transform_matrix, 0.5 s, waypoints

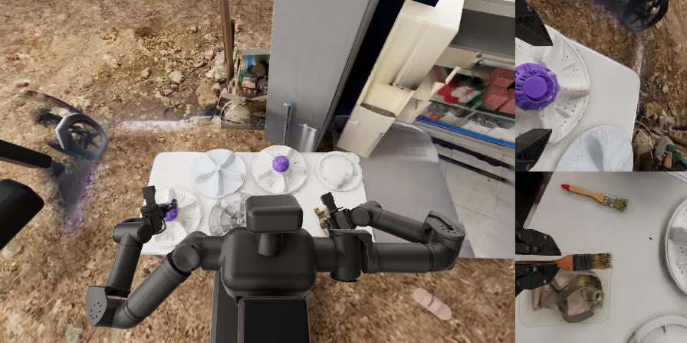R 238 -293 124, 22 8 -97, 41 -91 2, 13. L 300 482 169, 62 17 -77, 26 -96 0, 108. Camera -171 41 1383, 48 0 -88, 3 -100 2
right matrix: 0.883 0.415 0.222 0.238 0.408 -0.910 0.076 -0.293 0.233 0.023 -0.972 0.124; gripper: 0.013
left matrix: 0.739 0.263 0.621 0.300 0.200 -0.965 0.171 0.482 0.644 -0.002 -0.765 0.169; gripper: 0.108

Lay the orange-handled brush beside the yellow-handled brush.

right matrix: 0.941 0.219 0.259 0.237 0.215 -0.976 0.046 -0.211 0.263 0.013 -0.965 0.115; gripper: 0.000
